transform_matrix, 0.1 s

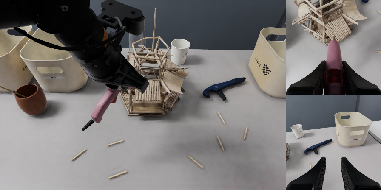R 195 -330 198, 94 -16 -29, -18 -98 -7, 27. L 277 49 205, 42 -21 -88, -55 -83 -7, 25. Camera -18 -2 463, 71 0 -71, 2 -100 1
right matrix: 0.272 -0.183 0.945 0.195 -0.114 -0.981 -0.157 -0.330 0.955 -0.065 -0.288 0.198; gripper: 0.027
left matrix: 0.719 -0.552 0.422 0.277 -0.518 -0.831 -0.205 0.049 0.463 -0.071 -0.883 0.205; gripper: 0.025

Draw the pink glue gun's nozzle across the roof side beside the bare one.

right matrix: 0.318 -0.165 0.934 0.201 -0.097 -0.985 -0.141 -0.327 0.943 -0.046 -0.329 0.201; gripper: 0.026
left matrix: 0.714 -0.539 0.447 0.282 -0.496 -0.840 -0.221 0.082 0.494 -0.063 -0.867 0.209; gripper: 0.000
